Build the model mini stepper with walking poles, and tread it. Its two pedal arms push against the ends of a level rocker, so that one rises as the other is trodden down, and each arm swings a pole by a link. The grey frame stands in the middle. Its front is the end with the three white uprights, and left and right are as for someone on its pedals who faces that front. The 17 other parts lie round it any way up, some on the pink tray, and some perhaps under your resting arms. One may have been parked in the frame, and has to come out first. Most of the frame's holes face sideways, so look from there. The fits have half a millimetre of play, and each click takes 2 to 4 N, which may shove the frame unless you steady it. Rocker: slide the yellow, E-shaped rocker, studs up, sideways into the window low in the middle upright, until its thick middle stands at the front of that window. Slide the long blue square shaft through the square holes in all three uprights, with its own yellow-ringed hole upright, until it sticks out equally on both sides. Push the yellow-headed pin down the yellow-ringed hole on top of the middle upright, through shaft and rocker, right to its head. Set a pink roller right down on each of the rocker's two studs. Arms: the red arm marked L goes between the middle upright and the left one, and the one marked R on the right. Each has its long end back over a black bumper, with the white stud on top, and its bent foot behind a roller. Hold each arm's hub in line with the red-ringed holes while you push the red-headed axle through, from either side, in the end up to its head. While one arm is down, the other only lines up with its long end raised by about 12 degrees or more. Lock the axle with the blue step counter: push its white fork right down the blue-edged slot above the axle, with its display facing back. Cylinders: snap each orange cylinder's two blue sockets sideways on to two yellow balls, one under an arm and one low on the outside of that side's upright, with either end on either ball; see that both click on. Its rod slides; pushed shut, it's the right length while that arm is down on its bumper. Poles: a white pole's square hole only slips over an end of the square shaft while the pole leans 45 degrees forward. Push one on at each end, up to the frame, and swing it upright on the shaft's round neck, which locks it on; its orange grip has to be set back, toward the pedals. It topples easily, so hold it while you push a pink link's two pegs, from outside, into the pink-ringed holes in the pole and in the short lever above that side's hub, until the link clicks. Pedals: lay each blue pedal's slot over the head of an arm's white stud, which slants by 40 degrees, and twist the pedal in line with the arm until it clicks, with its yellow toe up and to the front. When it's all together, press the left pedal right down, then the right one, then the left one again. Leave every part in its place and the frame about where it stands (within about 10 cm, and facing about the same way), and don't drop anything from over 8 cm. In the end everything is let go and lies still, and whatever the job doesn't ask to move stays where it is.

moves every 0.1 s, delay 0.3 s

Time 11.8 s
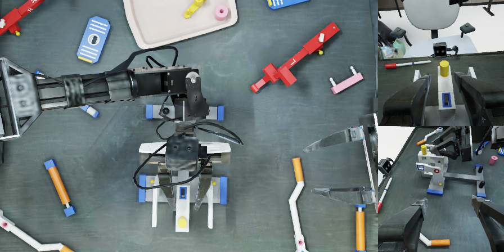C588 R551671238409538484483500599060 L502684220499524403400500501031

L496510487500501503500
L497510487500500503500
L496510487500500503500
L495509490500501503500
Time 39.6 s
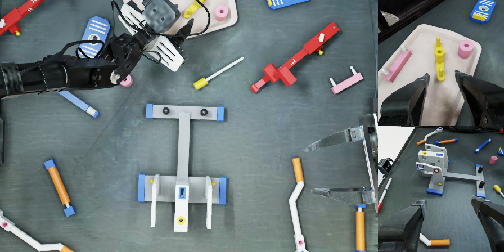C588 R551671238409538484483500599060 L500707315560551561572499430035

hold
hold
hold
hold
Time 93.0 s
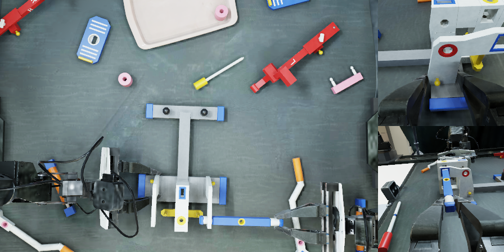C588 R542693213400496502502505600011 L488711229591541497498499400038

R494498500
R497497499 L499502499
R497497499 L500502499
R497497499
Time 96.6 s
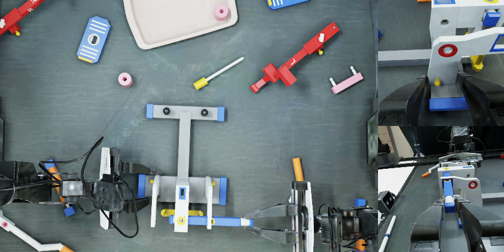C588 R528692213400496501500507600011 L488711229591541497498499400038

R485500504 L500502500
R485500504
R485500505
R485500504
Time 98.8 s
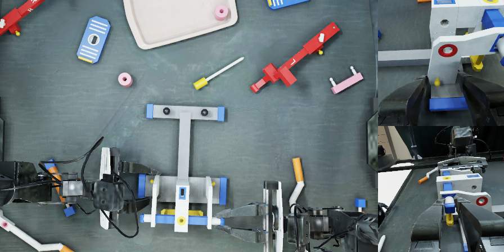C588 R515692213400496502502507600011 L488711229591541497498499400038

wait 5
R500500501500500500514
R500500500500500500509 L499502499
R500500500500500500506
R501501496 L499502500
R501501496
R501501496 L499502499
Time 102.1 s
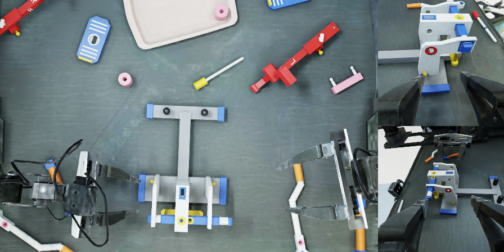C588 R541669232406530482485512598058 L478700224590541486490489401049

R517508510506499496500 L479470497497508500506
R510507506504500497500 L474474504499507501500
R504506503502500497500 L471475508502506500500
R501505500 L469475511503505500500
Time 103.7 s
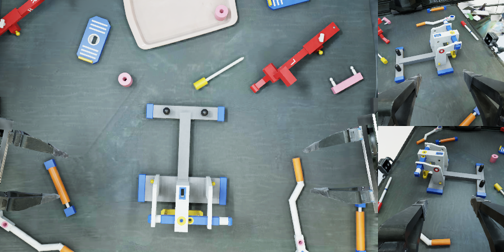C588 R551672238409539484483501599058 L451671237590539482479503402058

L518497509522505503500
L519498509522506504500
L519498509522506504500
L519500510520506504500
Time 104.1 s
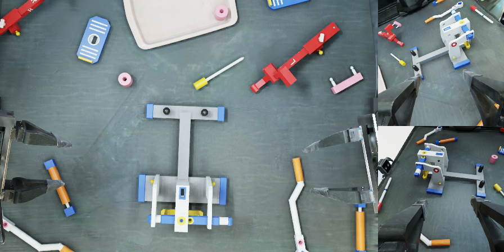C588 R551672238409538485483501599058 L454670241589545489474528408058

L519500509520507504500
L520500510520506505500
L520501510519506505500
L520501510520508505500
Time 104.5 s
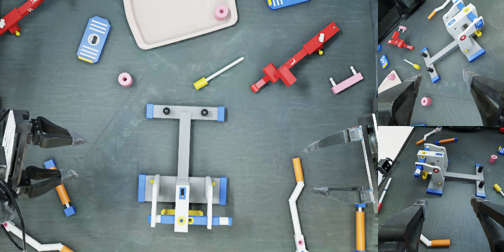C588 R551671238409538485484501599058 L460670244586551494464550421058

L520502511520508506485
L521503511519508506485
L521504511518508506491
L521503511518508506500
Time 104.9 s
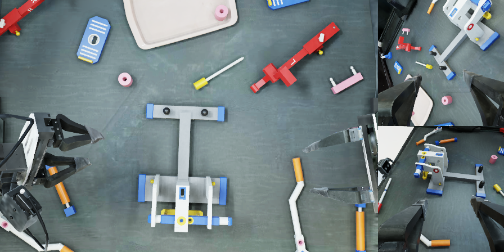C588 R551671238409538485484501599058 L466670247582557499454566441056

L520504511518509506500
L521505511518509506500
L521506513517509507500
L521505513517510507500
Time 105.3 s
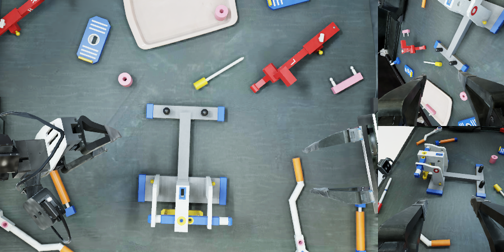C588 R551671238409538485484501599058 L472672250577563504442573464044

L520507513516510507500
L520508513516510507500
L520509513516510507500
L519510514516510508500
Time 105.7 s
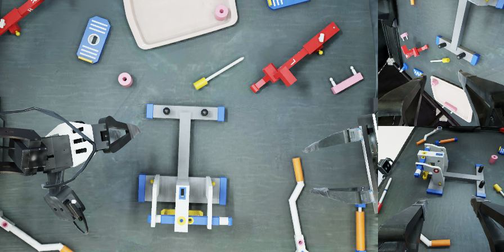C588 R551671238409538485484501599058 L479675254572569509432573490044

L518509513515510508500
L516508512512509507500
L513506510509507505500
L508502507505503502500
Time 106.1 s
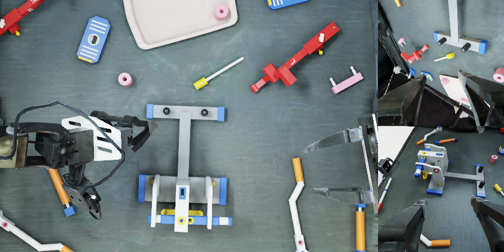C588 R551671238409538485483501599058 L485679257567573513425565515044

L507502506504503502500
L507502505504504502500
L507503507504503503500
L507503507505503503500
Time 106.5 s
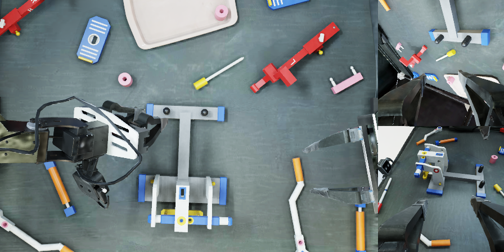C588 R551671238409538485483501599058 L489682260563576516423558529044

L507503507505503502500
L507502506505503502500
L505500505503502501500
L504498504
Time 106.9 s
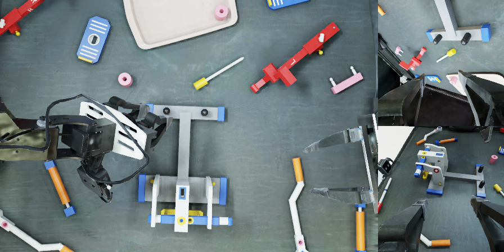C588 R551671238409538485483501599058 L491684261561578517423552537044

L502498503
L502497503
L502497502
L502496502
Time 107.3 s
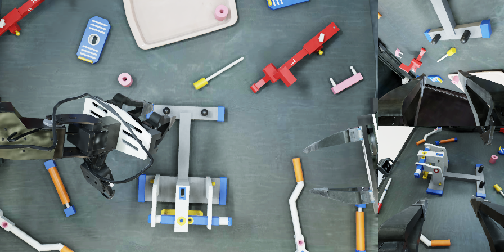C588 R551671238409538485483501599058 L492685262560578518423549541044

L502497502
L501498501
hold
hold
hold
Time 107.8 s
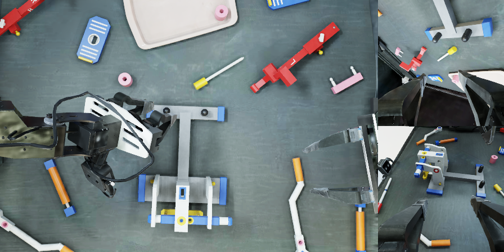C588 R551671238409538485483501599058 L492684263560578518423550540044

L506505505505505503500
L511512509510510507500
L513519513513512510500
L513520514513513511500
L513520515513514511500
L513521515512514511500
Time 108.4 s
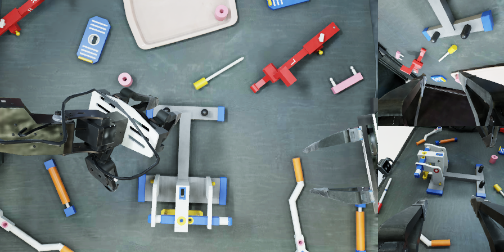C588 R551671238409538485483501599058 L495686264558579519425543550044

L512521515511513510500
L510519513510512509500
L507515510508509507500
L505513508506508506500
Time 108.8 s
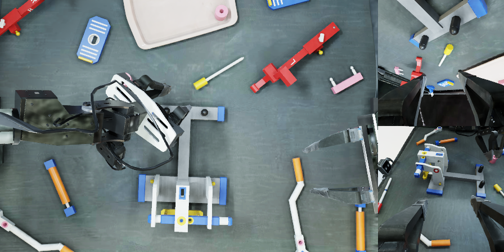C588 R551671238409538485483501599058 L499694269550583522431523569044

L504510507505507505500
L503508507504506505500
L502508506504505504500
L502505503503503503500
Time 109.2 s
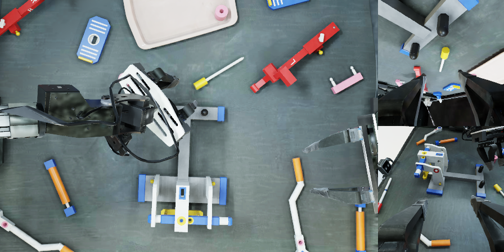C588 R551671238409538485483501599058 L502699272546585524439511578044

L501505503503503502500
L502505503503504503500
L502506504503505503500
L501504504502504503500
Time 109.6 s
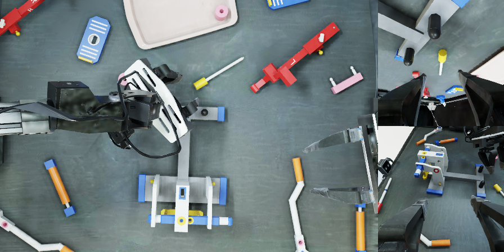C588 R551671238409538485483501599058 L503702274543587525442505581044

L500502503
hold
hold
hold
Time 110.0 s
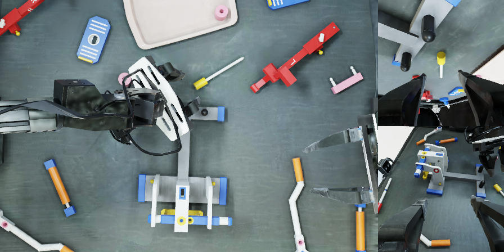C588 R551671238409538485483501599058 L504704275542587525446501584044

hold
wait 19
L504509503500500500487
L508517504500500501487
L508518505499499502492
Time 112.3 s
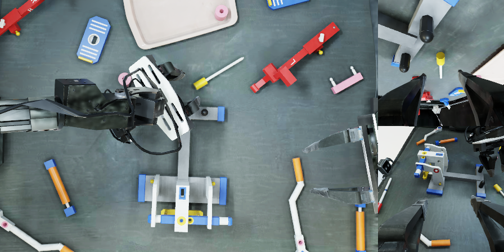C588 R551671238409538485483501599058 L504704275541587525447501585044

L508517505
L508516504
L507515504
L506513503
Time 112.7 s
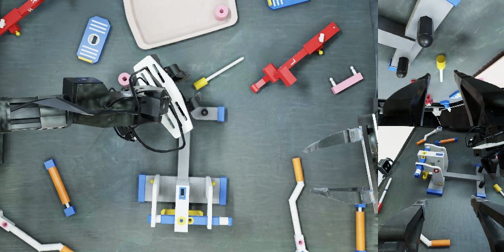C588 R551671238409538485483501599058 L505708276541588525447500585031

L506512504
L505511503
L505510504
L505511503
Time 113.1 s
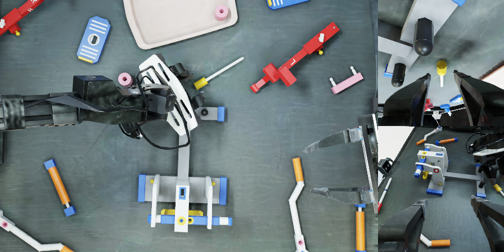C588 R551671238409538485483501599058 L507711278540588525447501585031

L505510503
L503509502
L502506502
L501505502
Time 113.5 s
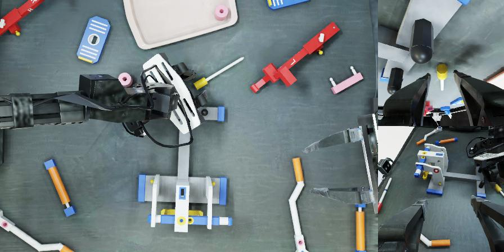C588 R551671238409538485483501599058 L509714278540588525447501585031

L501503501
L501503501
L501502500
L500502501500500501475
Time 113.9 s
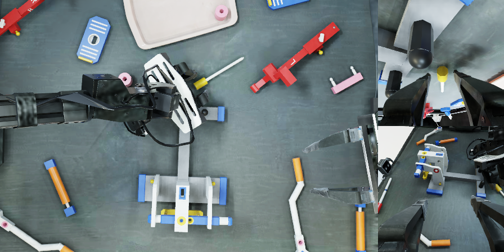C588 R551671238409538485483501599058 L509715279540588525447501585031

L500501501500500501475
L500500500500500501486
L500500500500500500493
L499501499500500500493
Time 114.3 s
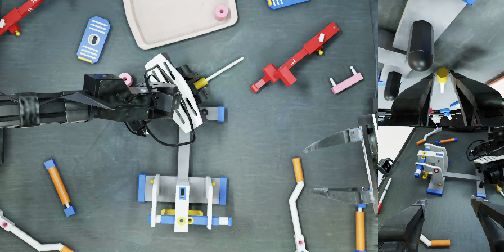C588 R551671238409538485483501599058 L509716279540588525446501584017

L499501499500501500493
hold
hold
hold
